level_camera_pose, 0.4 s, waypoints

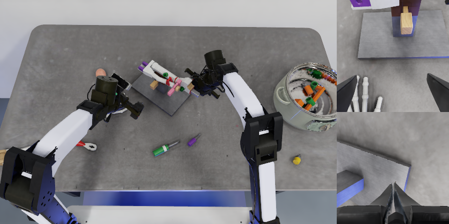R 109 870 516, -43 87 24, 75 49 -43, 0. L -119 809 442, 37 73 57, 80 6 -60, 86. Camera 928, 2 90 43, 100 -2 0
R527718379457587524575549457000 L470702360537573557580506440086

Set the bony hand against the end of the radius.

L448716363532582548589492455087
